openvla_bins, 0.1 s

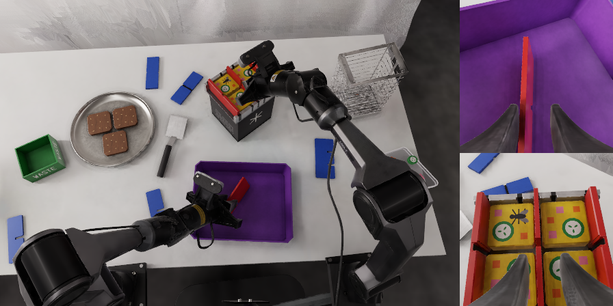R 55 -181 814, -42 -23 88, 78 -59 22, 25. L -3 129 849, 56 -11 82, 80 36 -49, 25. Camera 906, -2 -38 -93

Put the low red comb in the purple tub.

126 126 135 128 128 128 62 126 123 114 129 128 128 66
